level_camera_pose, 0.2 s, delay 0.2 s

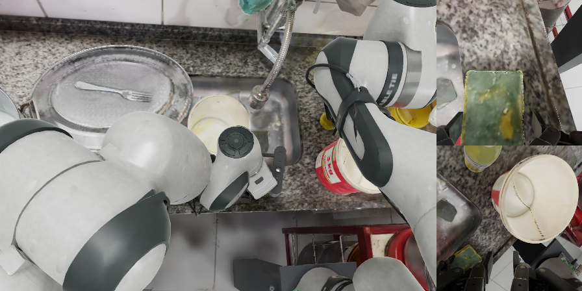R 407 701 223, 17 93 -32, 71 -34 -62, 30. L 247 943 149, 33 94 -6, -18 0 -98, 86. Camera 1084, 15 96 25, 99 -16 0
R602675306517593468571466438030 L562736287533594494482500402086

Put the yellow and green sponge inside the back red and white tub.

L564737288534594493483499401086
